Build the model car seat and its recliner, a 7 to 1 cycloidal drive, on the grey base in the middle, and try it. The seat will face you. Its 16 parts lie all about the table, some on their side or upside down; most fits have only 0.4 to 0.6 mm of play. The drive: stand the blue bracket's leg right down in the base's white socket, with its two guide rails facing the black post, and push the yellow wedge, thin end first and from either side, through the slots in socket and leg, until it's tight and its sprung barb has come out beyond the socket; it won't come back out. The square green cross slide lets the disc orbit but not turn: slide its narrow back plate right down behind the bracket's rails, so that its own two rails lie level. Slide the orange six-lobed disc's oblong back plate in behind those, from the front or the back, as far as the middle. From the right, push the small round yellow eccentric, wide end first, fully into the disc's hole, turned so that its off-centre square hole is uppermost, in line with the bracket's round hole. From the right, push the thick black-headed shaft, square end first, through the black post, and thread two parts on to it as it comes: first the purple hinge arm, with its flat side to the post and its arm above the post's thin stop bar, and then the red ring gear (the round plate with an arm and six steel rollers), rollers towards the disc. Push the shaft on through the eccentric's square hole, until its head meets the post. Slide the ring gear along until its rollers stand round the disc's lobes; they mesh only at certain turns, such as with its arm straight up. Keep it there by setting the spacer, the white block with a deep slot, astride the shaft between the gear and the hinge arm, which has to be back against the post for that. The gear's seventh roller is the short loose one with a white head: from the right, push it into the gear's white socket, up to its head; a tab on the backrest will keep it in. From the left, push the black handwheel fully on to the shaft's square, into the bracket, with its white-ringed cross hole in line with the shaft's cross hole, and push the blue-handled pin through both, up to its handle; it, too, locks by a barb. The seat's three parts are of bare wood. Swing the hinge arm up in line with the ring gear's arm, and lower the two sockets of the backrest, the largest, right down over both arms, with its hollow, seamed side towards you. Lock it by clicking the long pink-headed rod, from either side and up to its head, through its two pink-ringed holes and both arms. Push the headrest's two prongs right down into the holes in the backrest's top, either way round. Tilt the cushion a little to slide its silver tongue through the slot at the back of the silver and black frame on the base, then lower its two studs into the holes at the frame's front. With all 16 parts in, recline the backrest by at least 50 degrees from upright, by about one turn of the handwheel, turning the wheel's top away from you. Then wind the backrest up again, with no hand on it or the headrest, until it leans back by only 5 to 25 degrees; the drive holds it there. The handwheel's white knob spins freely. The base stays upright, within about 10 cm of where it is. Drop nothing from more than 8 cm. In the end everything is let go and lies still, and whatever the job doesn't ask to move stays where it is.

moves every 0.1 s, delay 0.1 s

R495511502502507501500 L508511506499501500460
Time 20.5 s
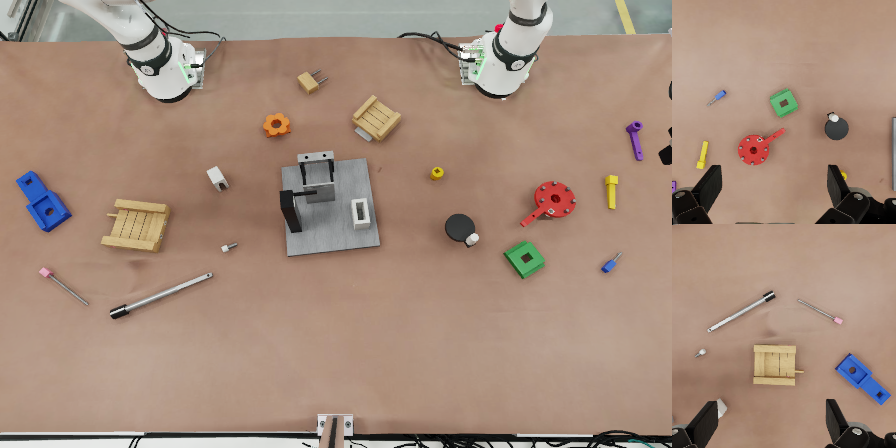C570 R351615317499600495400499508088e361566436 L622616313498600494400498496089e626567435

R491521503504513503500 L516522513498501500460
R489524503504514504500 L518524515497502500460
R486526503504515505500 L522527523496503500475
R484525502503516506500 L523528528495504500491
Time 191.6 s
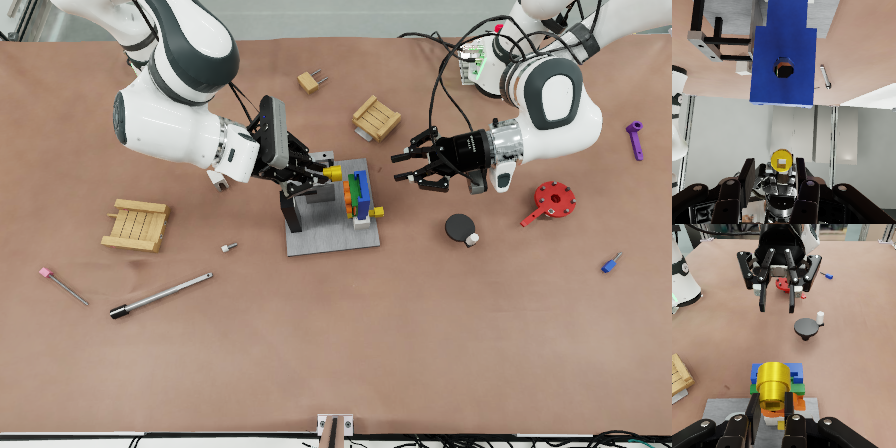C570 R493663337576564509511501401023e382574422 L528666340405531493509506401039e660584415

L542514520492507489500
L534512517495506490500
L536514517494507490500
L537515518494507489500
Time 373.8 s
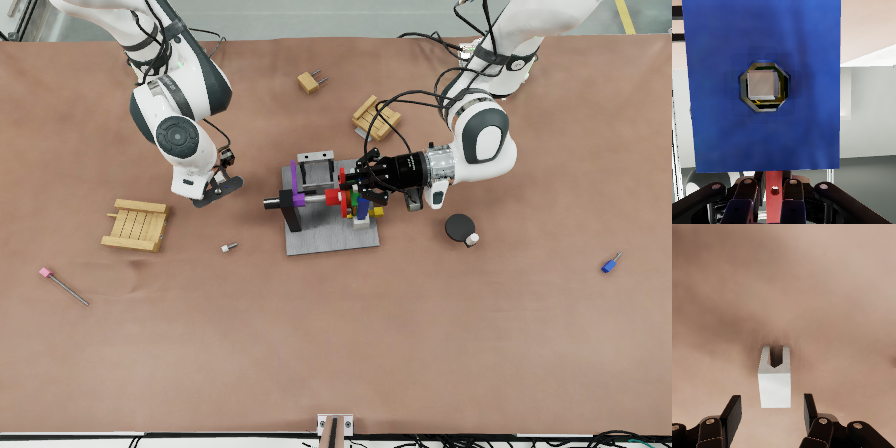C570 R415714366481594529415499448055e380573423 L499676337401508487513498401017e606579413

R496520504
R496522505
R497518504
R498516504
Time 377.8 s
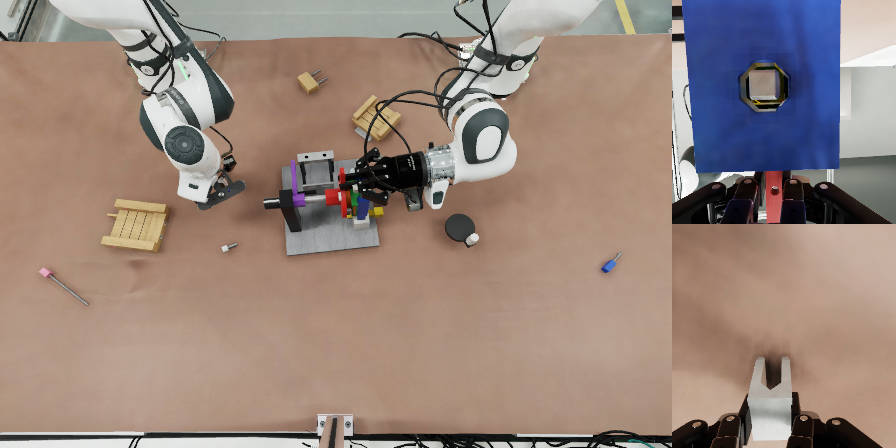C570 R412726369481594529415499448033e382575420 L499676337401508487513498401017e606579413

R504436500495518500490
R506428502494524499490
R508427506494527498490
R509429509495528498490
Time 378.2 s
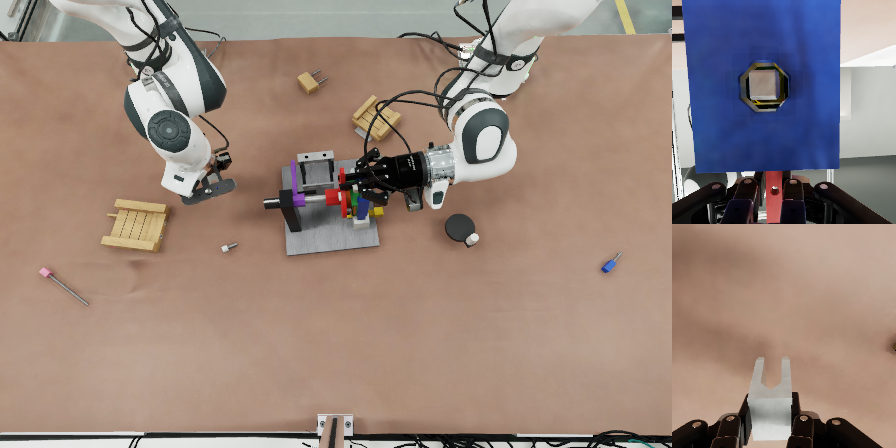C570 R413712365484595525408494462033e378571427 L499676337401508487513498401017e606579413

R508433511496529497490
R510437512497529496490
R512438511497529496490
R519441508498529496490
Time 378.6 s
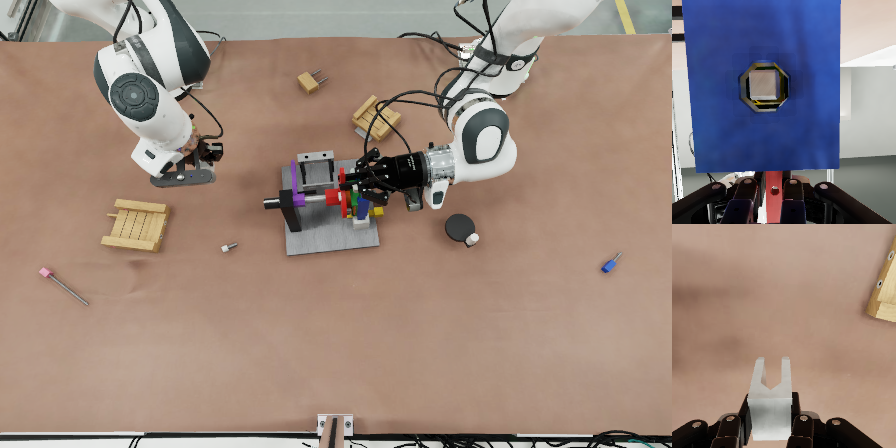C570 R415695364490597522401492490033e373567438 L499676337401508487513498401017e606579413

R525443505498529495490
R535447500499529495490
R542452496500528495490
R548459494501527494490
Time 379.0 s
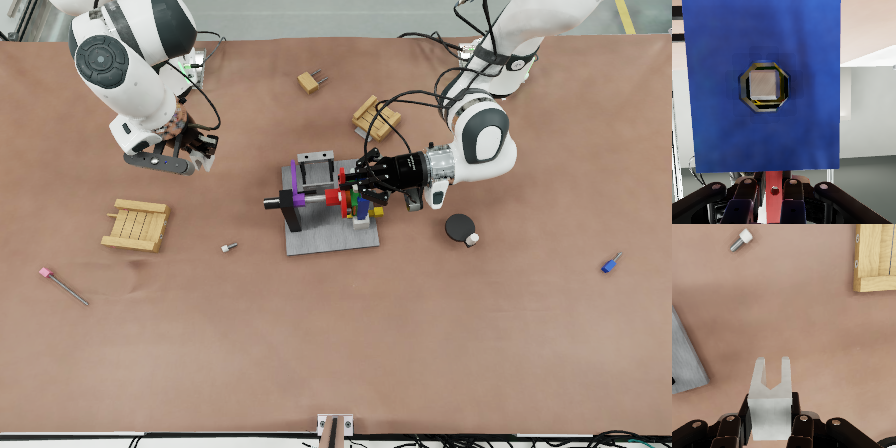C570 R420681362498598518402494520033e370565445 L499676337401508487513498401017e606579413

R551465493501527494490
R541474496502520495490
R544480494503519495490
R548484491504521494490
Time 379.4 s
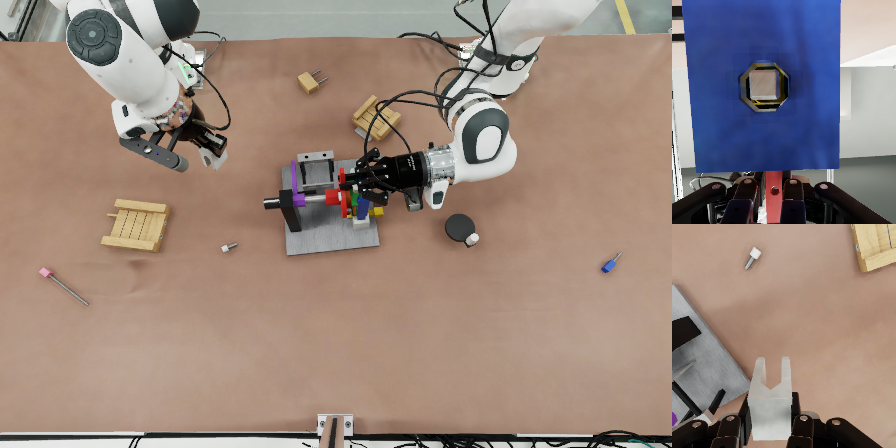C570 R431673358504599514410497544033e371565445 L499676337401508487513498401017e606579413

R544488492504517494490
R548490489504518494490
R552492486503521493490
R546492488503517494490
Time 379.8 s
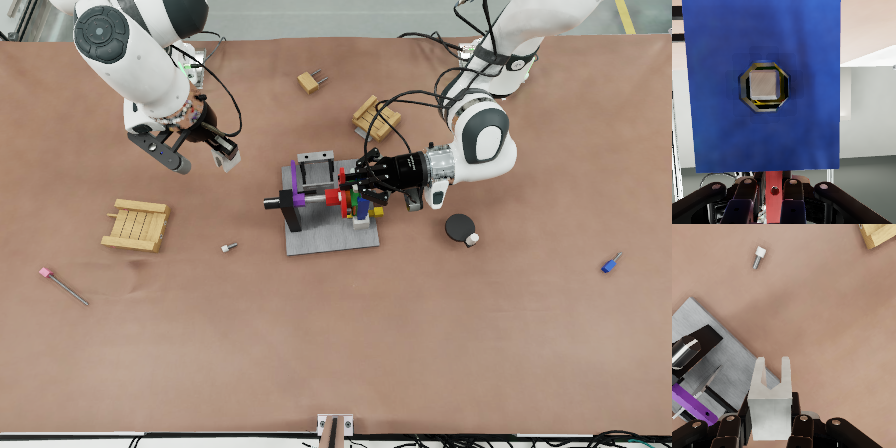C570 R440671355509599513421499561033e373565442 L499676337401508487513498401017e606579413

R550493488503518493490
R553492486504521493490
R546492489504517493490
R549492488504518493490
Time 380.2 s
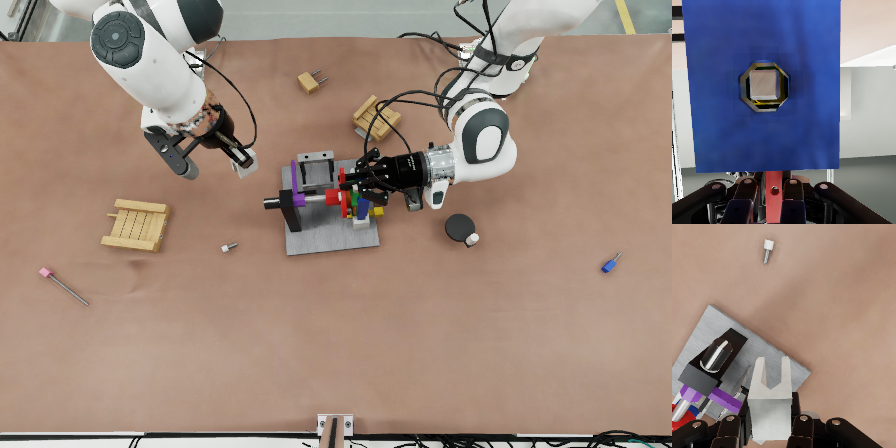C570 R450671350514598511434501575033e375567438 L499676337401508487513498401017e606579413

R553493486505521492490
R546493489504517493490
R549493488505518493490
R553493486505520492490
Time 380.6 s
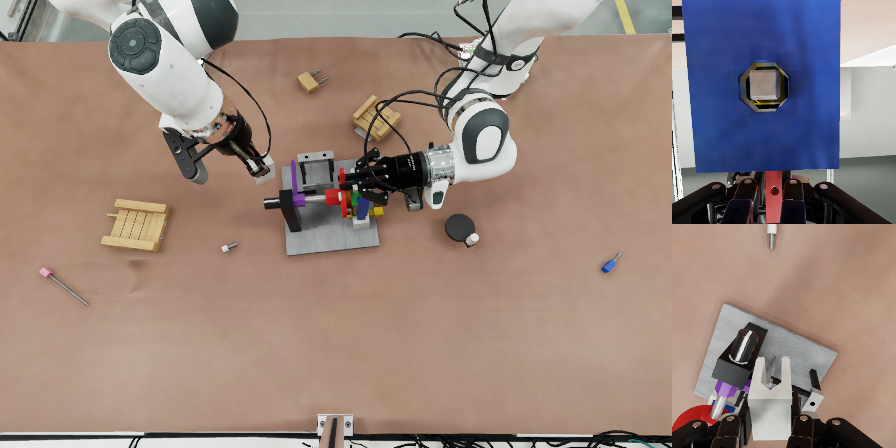C570 R460671346519598509450502586033e379569433 L499676337401508487513498401017e606579413

R547492489505517493490
R550494488506518492490
R551494487506519492490
R546494489505517492490
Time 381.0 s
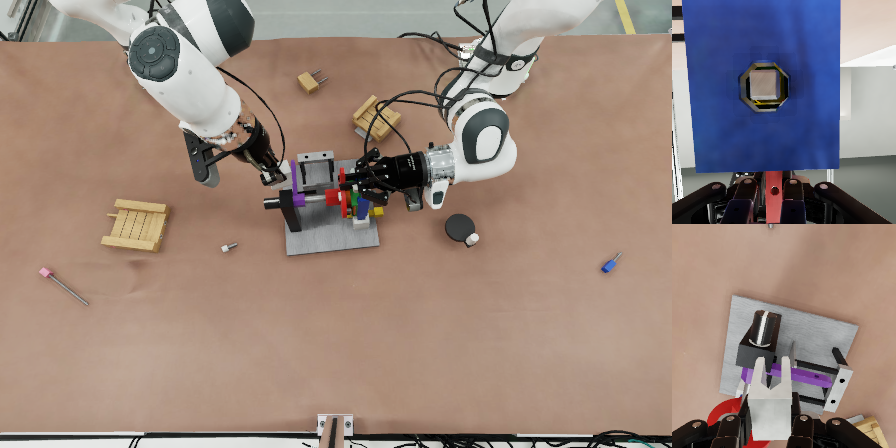C570 R470671342524597507467502594033e382571428 L499676337401508487513498401017e606579413

R544498490505514493490
R540501492505511493490
R537502493505510494490
R534501494505508494490
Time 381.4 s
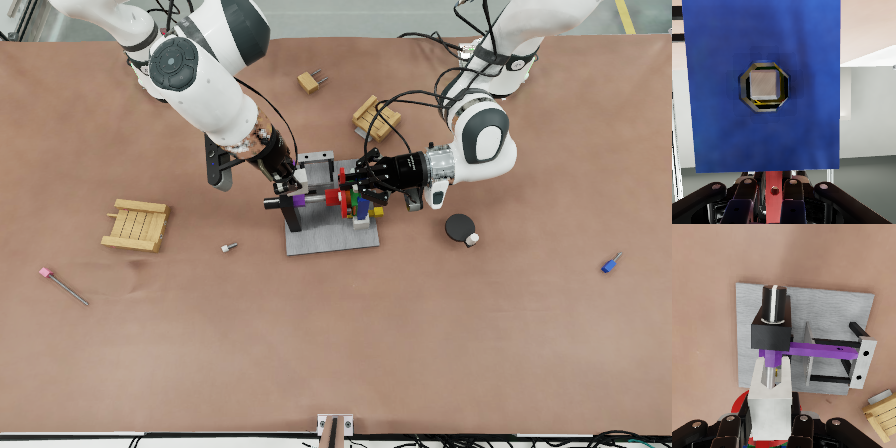C570 R478673338528596505481500598033e386574424 L499676337401508487513498401017e606579413

R529498496504506495490
R523498499503503495490
R519499501503502495490
R516500502503501495490
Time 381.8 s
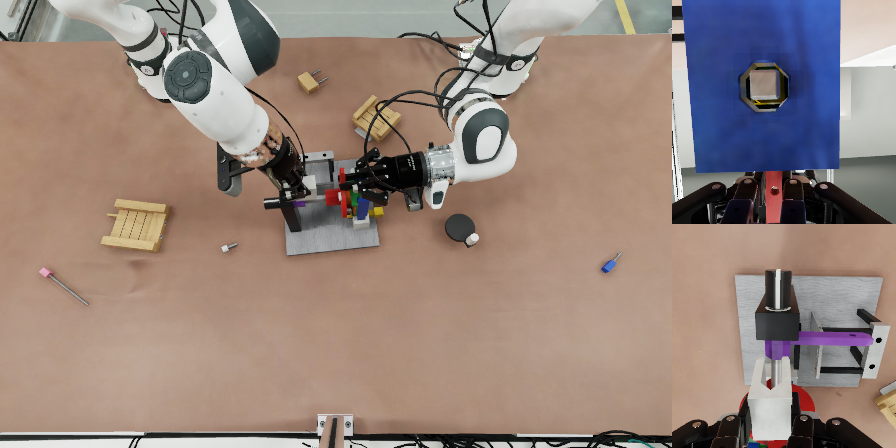C570 R482676336529596505486499599033e388576421 L499676337401508487513498401017e606579413

R515501503503501496490
R514502503502501496490
R514502504502501496490
R514500504502501496490
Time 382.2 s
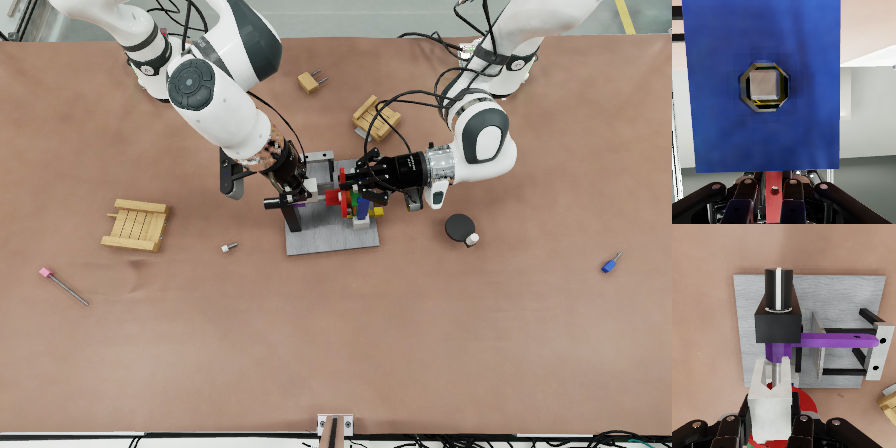C570 R483678336529595505487499599033e389577420 L499676337401508487513498401017e606579413

R513498505502500496490
R513495505502500496490
R513494506502500496490
R513493506502500496490
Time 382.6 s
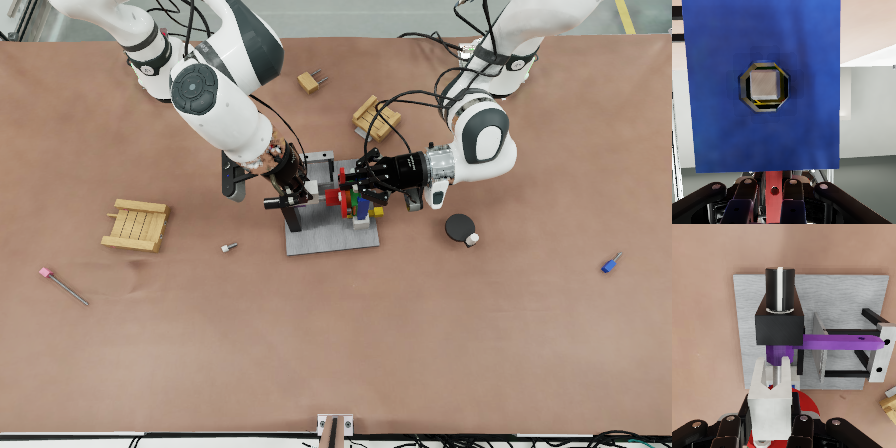C570 R483679335529595505487499599033e389578420 L499676337401508487513498401017e606579413

R513493506502500496490
R511494504501500496490
R507495502
R503496500
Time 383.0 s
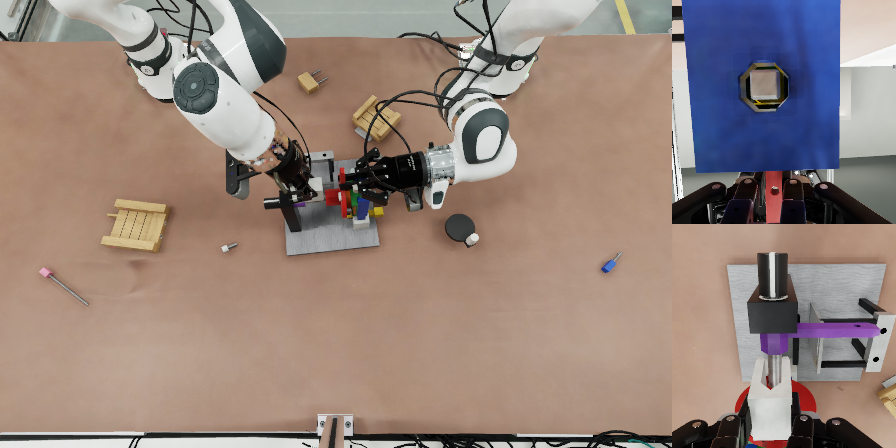C570 R486679337532594506488498599033e389578420 L499676337401508487513498401017e606579413

R499497499
R498498499
R498499499
hold
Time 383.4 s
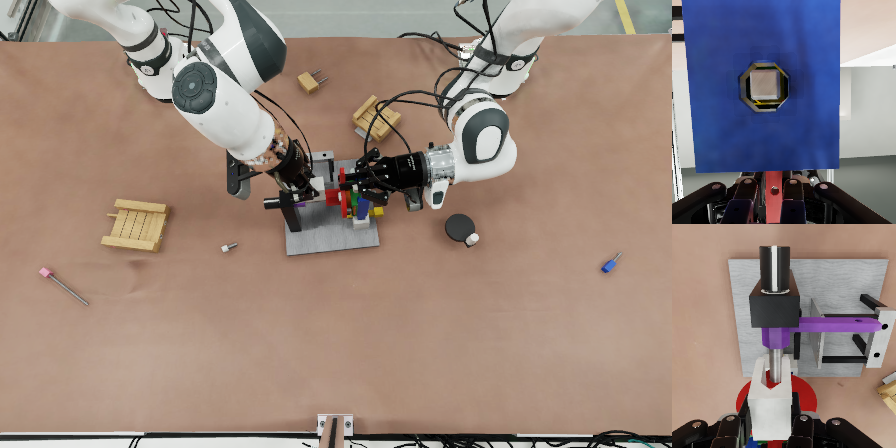C570 R487678337534594506487498599033e389578420 L499676337401508487513498401017e606579413

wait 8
R499500502
R499501503
R499502503
R499502502
R498502502
R498503502
R498503502
R498504502
R498504502
R498504502
R499503502
R499503501
R499502501
hold
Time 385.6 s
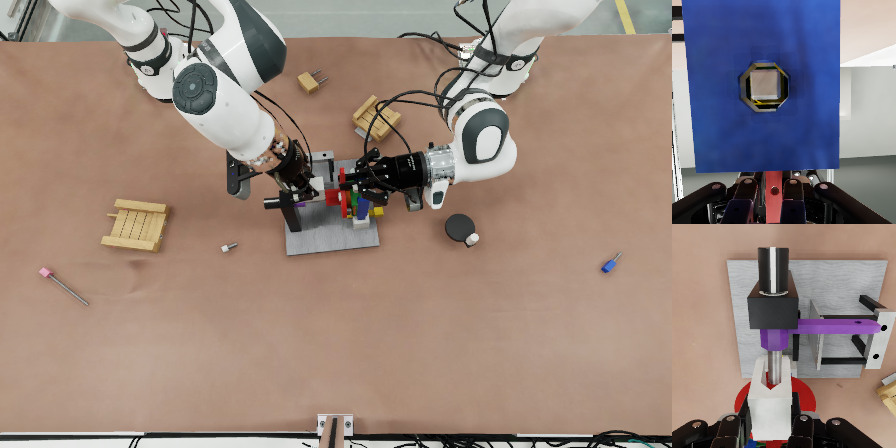C570 R486679337533594506487498599033e390578420 L499676337401508487513498401017e606579413

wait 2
R500501499
R500502499
R500503499
R500503499
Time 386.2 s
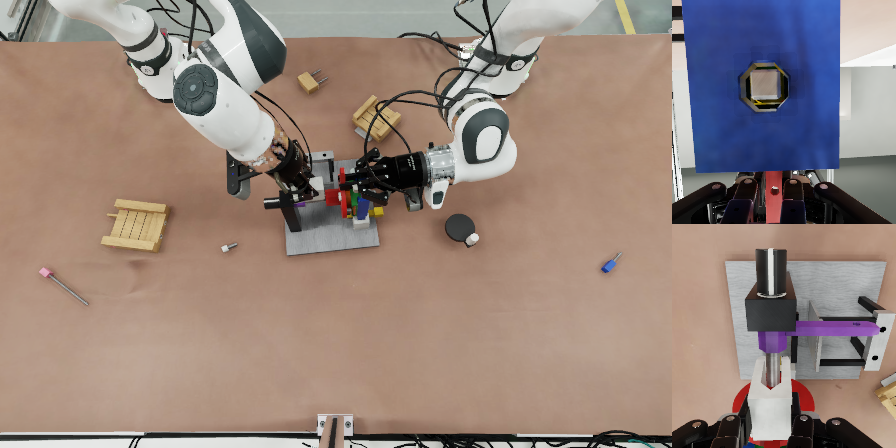C570 R486679337533594507487497599033e390578420 L499676337401508487513498401017e606579413

R501503499
R501503498
R502504498
R502504498
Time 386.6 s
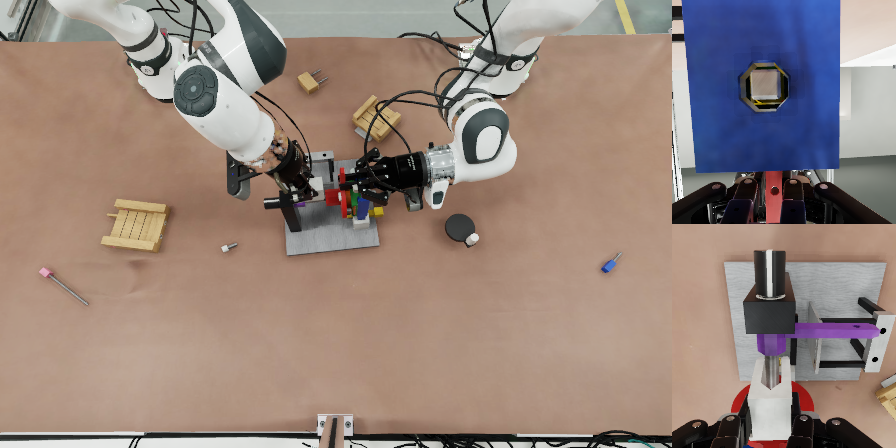C570 R486680338533594507487497599033e390578420 L499676337401508487513498401017e606579413

R502504498
R502505498
R503505498
R503505498
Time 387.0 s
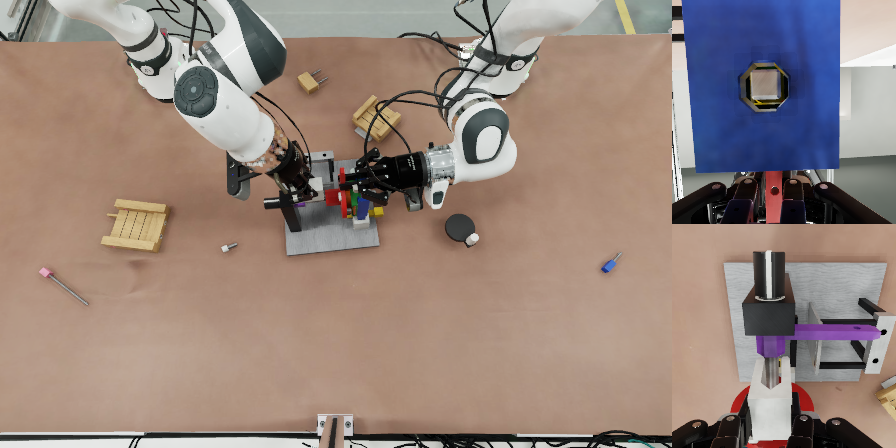C570 R486680338533594507487498599033e390578420 L499676337401508487513498401017e606579413

R503506498
R502507498
R502507498
R502508498
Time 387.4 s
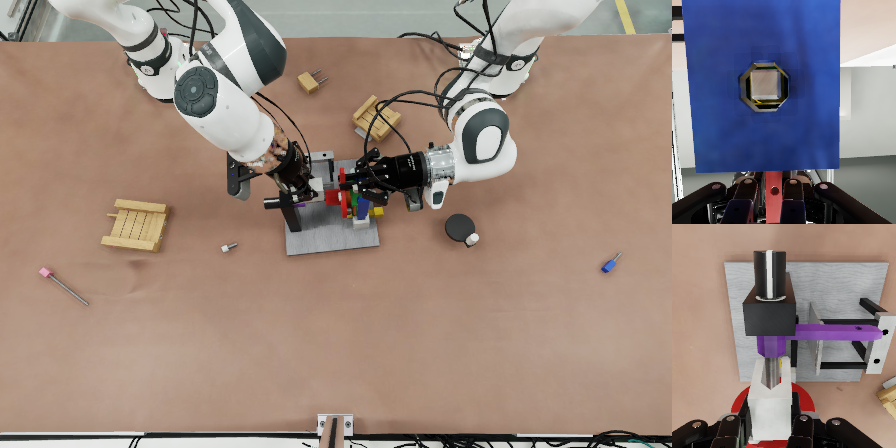C570 R486681338533594506487498599033e390578420 L499676337401508487513498401017e606579413

R502508498
R502507498
R502507498
R502506498
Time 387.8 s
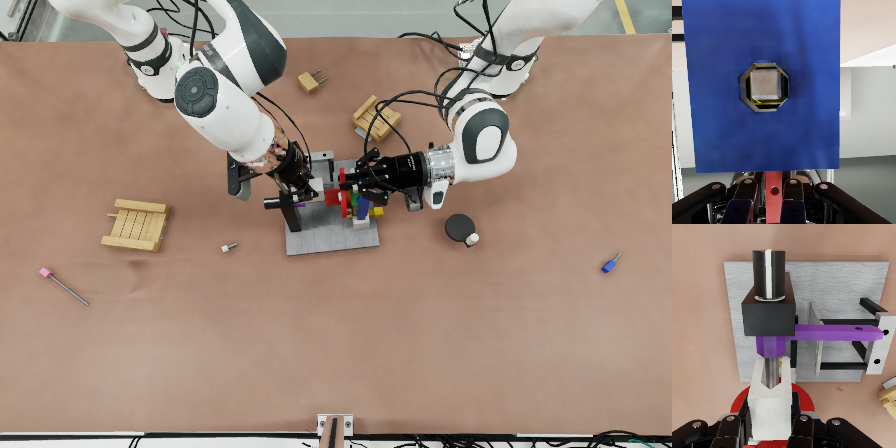C570 R486681338533594506487498599033e390578420 L499676337401508487513498401017e606579413

R502506497
R502504497
R501502497
R501500498
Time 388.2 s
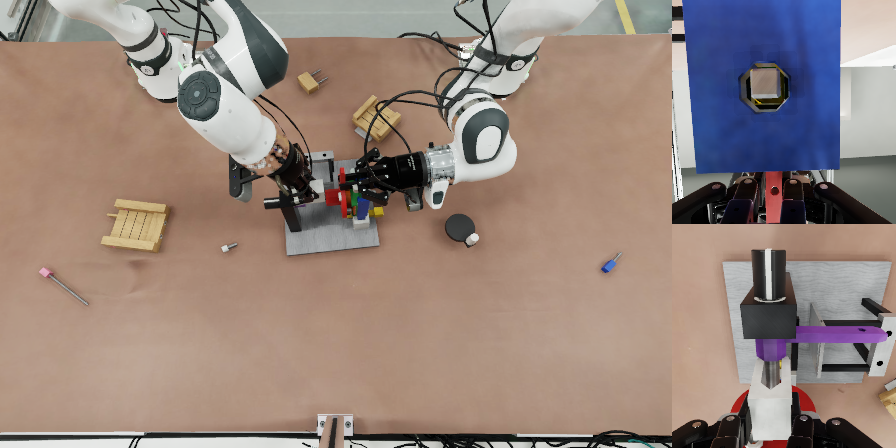C570 R486683338533594506487498599033e390578419 L499676337401508487513498401017e606579413

hold
R501499499
R501499499
R501499499
R501499499
R501499499
R501499499
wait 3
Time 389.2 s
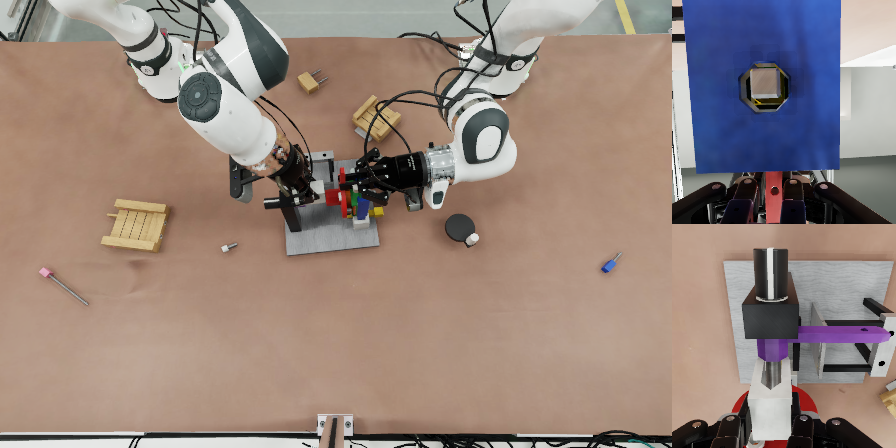C570 R486683337534594506487498599033e390579419 L499676337401508487513498401017e606579413

hold
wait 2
R499503501501500501490
R498507501501501502490
R498513500
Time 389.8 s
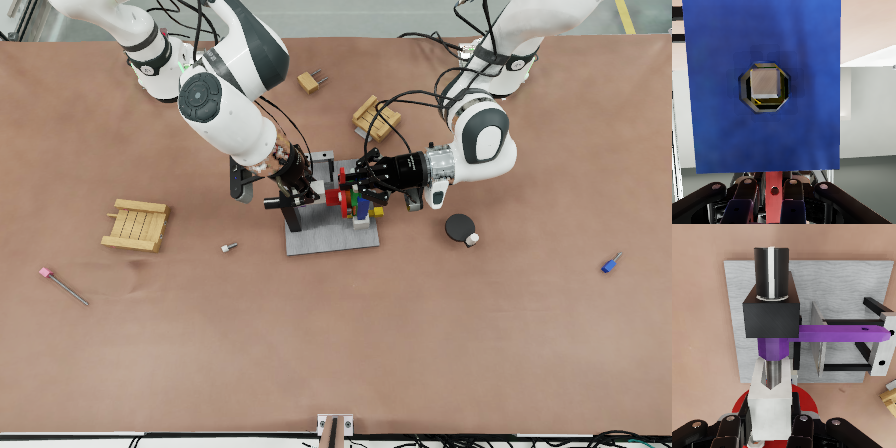C570 R486683337533594506487498599033e390579419 L499676337401508487513498401017e606579413

R499517500
R499515500
R499517500
R499520501
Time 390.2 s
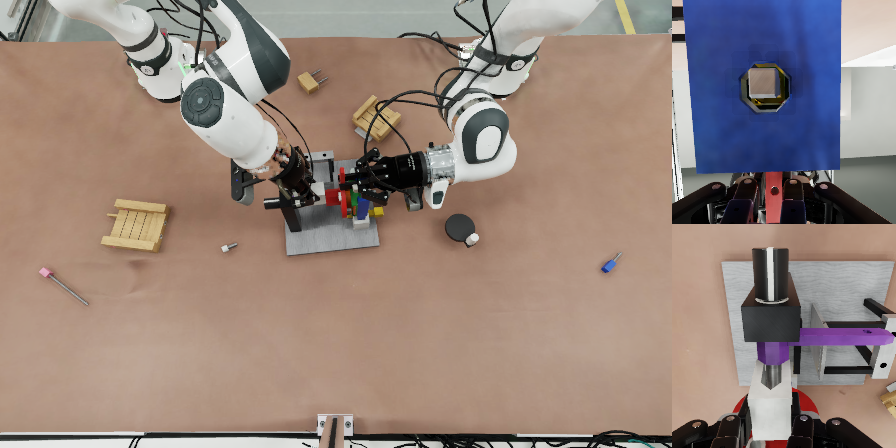C570 R486685337533594507487497599033e391580418 L499676337401508487513498401017e606579413

R498523501
R499524501
R499526501
R499529501
R499531500
R498532500
R499528501
R499517501
R499507501
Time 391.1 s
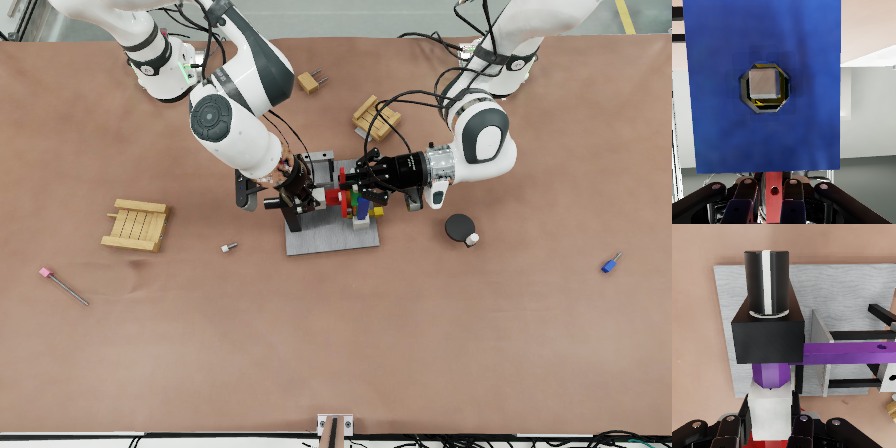C570 R486692337532594508488495599033e392582416 L499676337401508487513498401017e606579413

R499502501
R499502501
R499502501
R499502501
R499502501
R498502501
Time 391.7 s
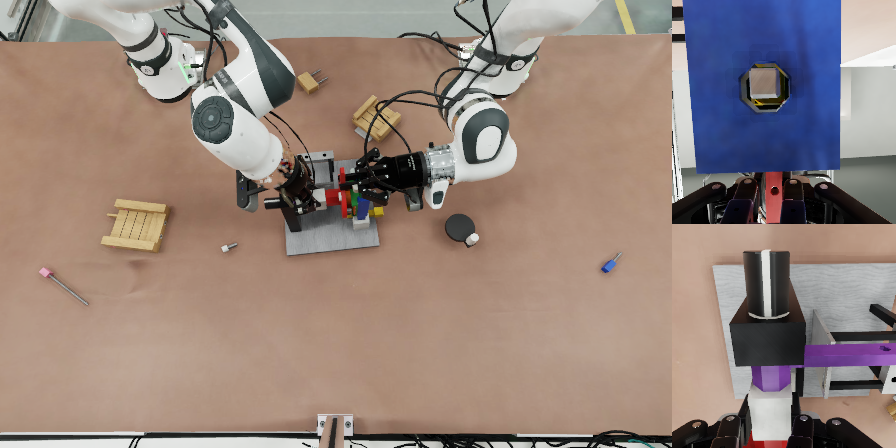C570 R487693337532594508488496599033e393582415 L499676337401508487513498401017e606579413

R498502501
R498502501
R498502501
R498502501
R498502501
R498501500
R499501500500500500490 L499499499
R499501500500500500529 L499499499500500500530
R499501500500500500529 L499499499500500500530
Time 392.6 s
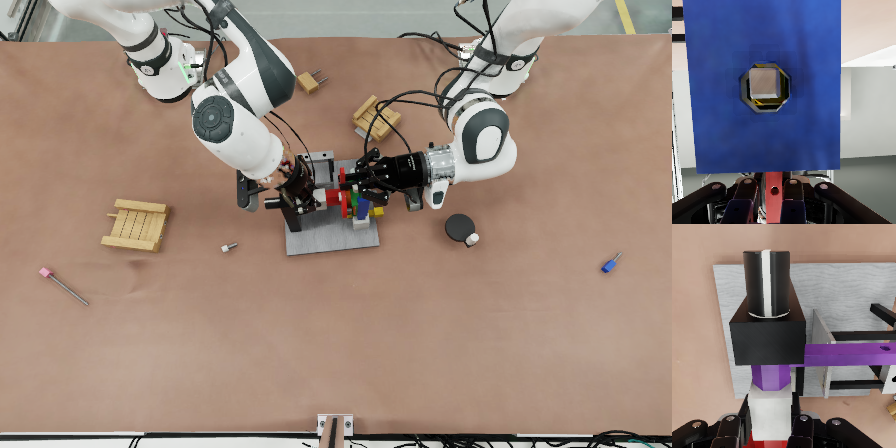C570 R487693337532594508488496599033e393582415 L499676337401508487513498401017e606579413

R499501500500500500529 L499499499500500500530
R499501500500500500521 L500502501500500500518
R499501500500500500508 L501506503
L501507503
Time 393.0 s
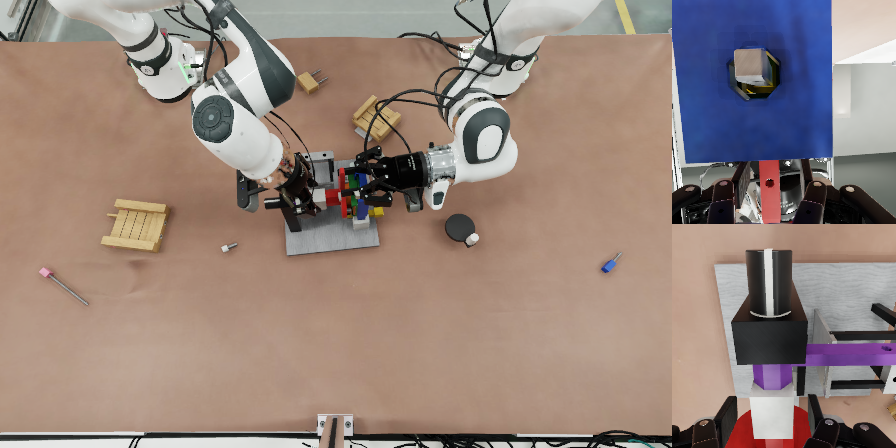C570 R487693337532594508488496599062e393582415 L499674336401508487513497401047e606579414

L501507503
L501506503
L500505502
L500504501
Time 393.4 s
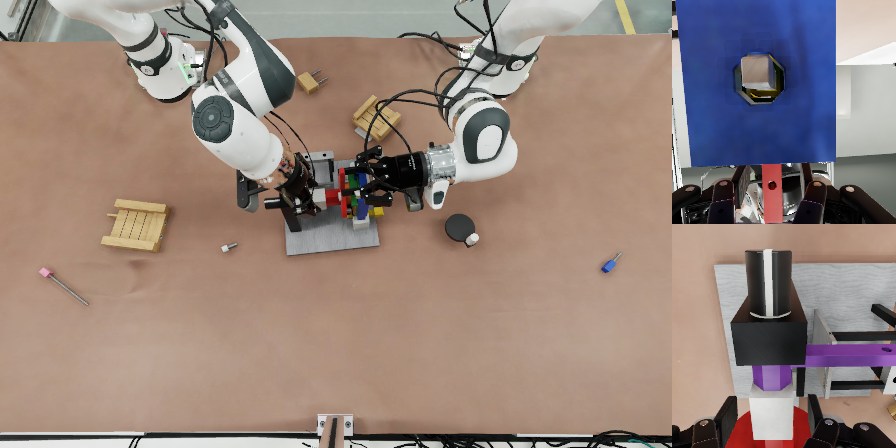C570 R487693337532594508488496599062e393582415 L499675336401508487513498401047e606579414

L499502500
hold
L514500502
L529498504
L534497505
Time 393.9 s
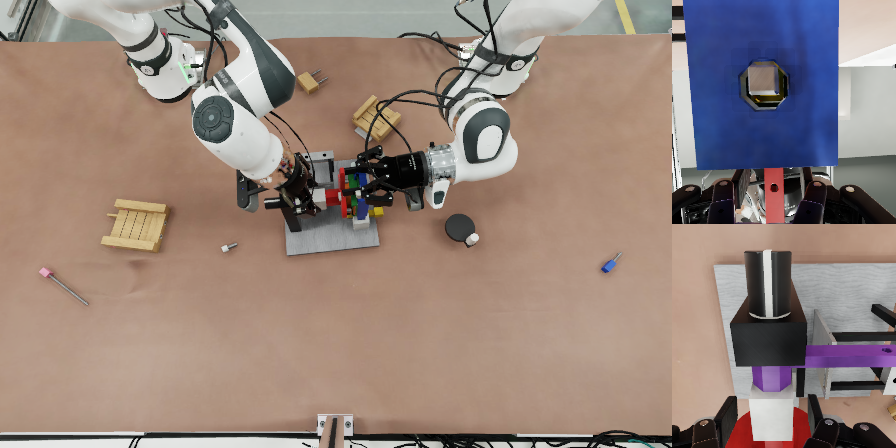C570 R487693337532594508488496599062e393582415 L500676337401508486514498401047e607579414

L539485506497504494540
L539473508494509488540
L534466508494510487540
L538468504495510484527
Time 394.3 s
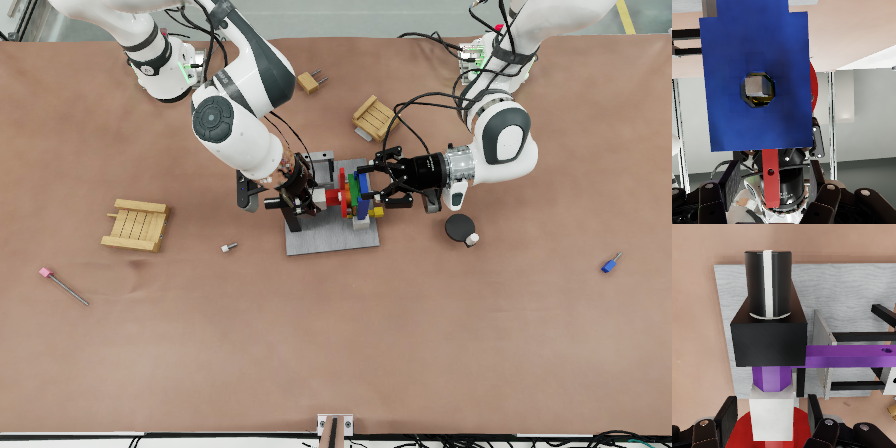C570 R487693337532594508488496599062e393582415 L510674336401512490510494401069e610577416

L543475502496510482513
L541483501496509483500
R495487500 L544489497496508482500
R489474500499500500500 L545493495496509481500
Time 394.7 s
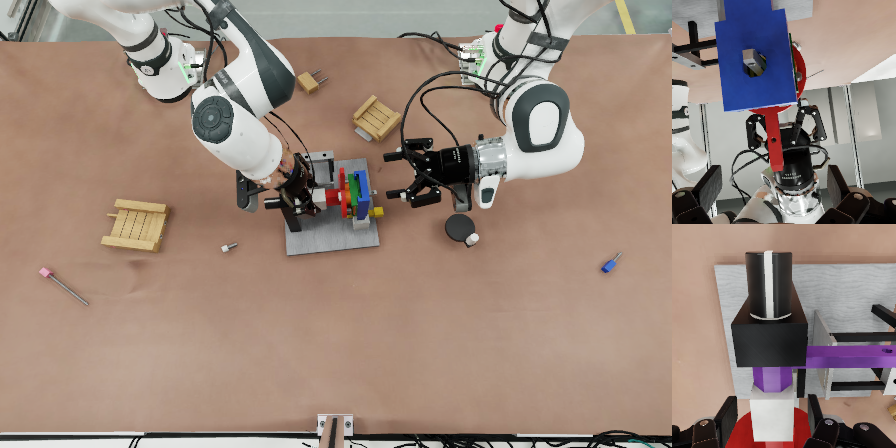C570 R486693337532594507488496599062e393582415 L521667336403526499498487401089e615572424

R487468500 L540494494496508483500
R476463499499499502500 L540494491496508483500
R465463499500497503500 L539494491496508483500
R456465498500497505500 L541495491496509483500
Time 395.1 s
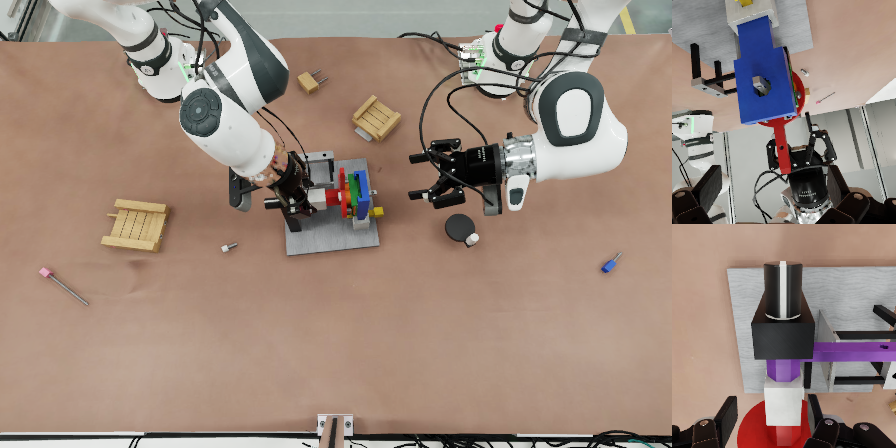C570 R484687334533594506488498599062e391580417 L534667334409541506486483402089e618570427

R463474501500497504500 L530493493497506488500
R460483501500497505476 L530493494497506488500
R456490500499496506476 L532495495497507487500
R450493498499495507477 L537496494497508485500
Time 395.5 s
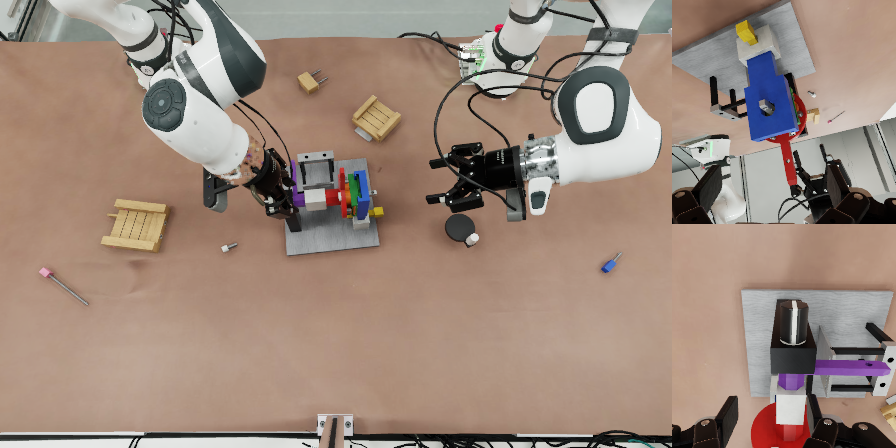C570 R474680331532595506486499599052e386577420 L543668332415553510477481405089e620570427

R457494499499496506494 L532493494498506488500
R455493499499496507500 L533495493498506488500
R453494499499496507500 L535498494497507486500
R448494498499495507500 L539501493497508485500
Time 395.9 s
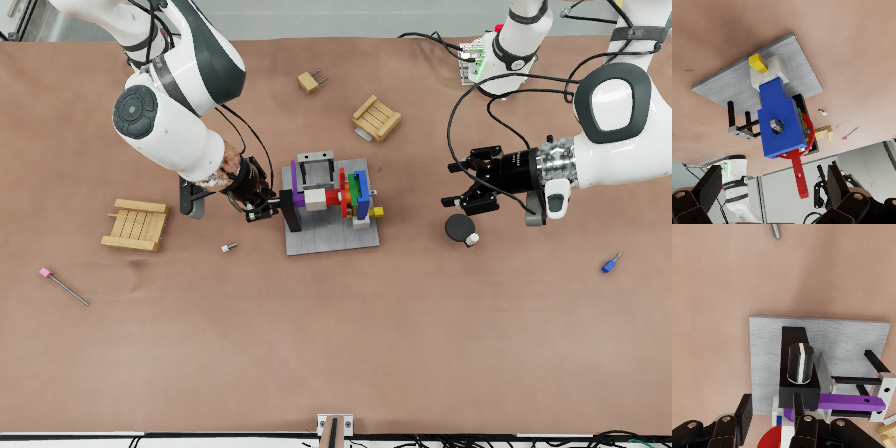C570 R463680328528596506483499598038e383576420 L552668330423562513468480407089e621570427

R456493500500496506500 L531499494498506487500
R455495499500496507500 L531503493498506487500
R453496498499495507500 L532509492497507486500
R450498497499495507500 L535513491497508484500
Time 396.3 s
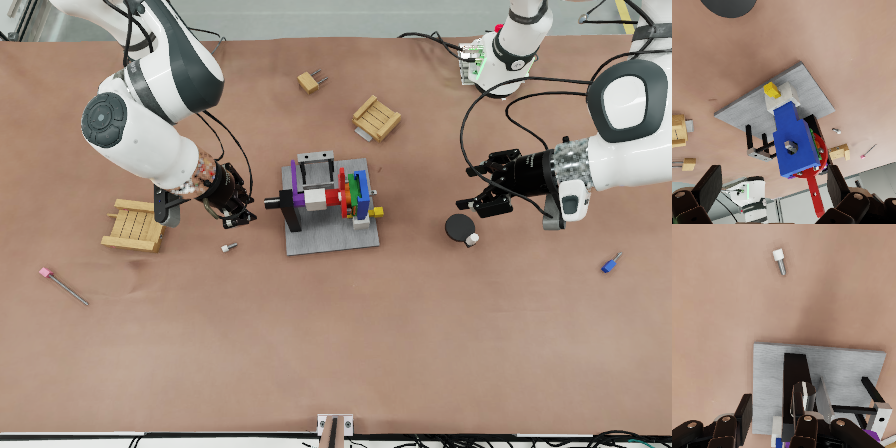C570 R451680324525597506479499598038e381575421 L561670329432571516459480411089e621570427

R458497500499496506500 L528511491498506487500
R457501500499496506500 L525516489497506487500
R456505500499496507500 L524523488497507486500
R453509499499495507500 L525530487495508484500
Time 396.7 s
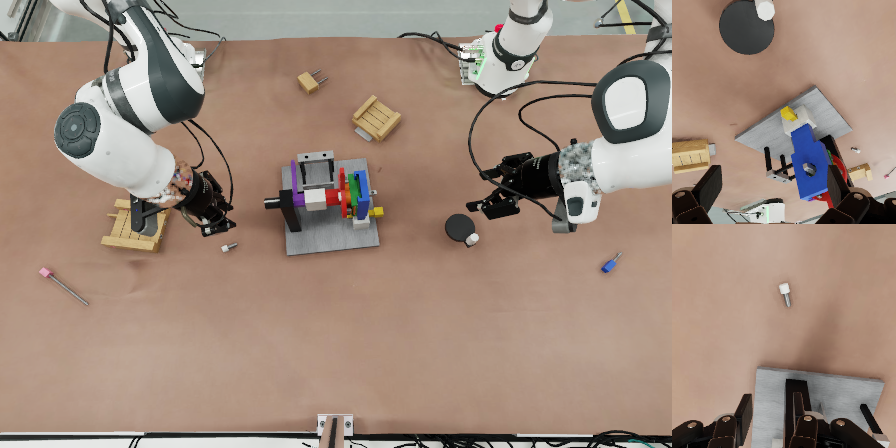C570 R440682321521598505476500597038e379574420 L568675330442579518450483415089e621570426

R461507500500496506500 L520524486495507487500
R466514500499496506500 L514527486495508487500
R470522499499496507500 L511530487494509485500
R471531497498495507500 L510535487493510484500
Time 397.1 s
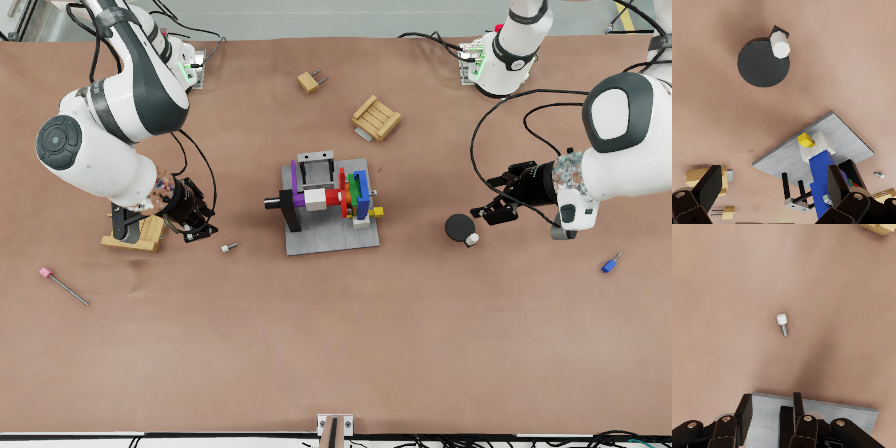C570 R429687320517598506472499596038e377574419 L574683329452586520443487419089e620571423

R478527496498496506500 L506527487494508487500
R483534495498496506500 L506528488494507487500
R487538495498496506500 L507530489493508486500
R488544496498495507500 L508534489493509484500
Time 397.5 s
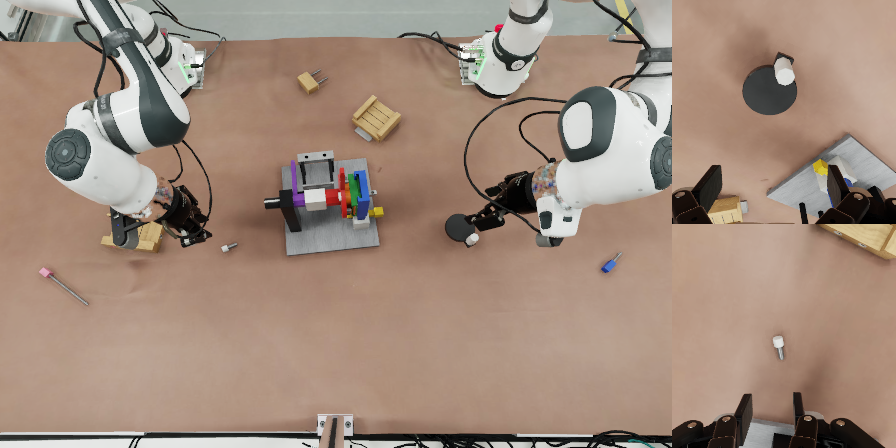C570 R423695319513599505469499595038e377576417 L576692328464591519435491425089e618573420

R491536497498496506500 L506527491494507487500
R492535497499496505500 L505528492494506487500
R494531496498496505500 L506526492494505487500
R494528496498496505500 L506525492494504487500
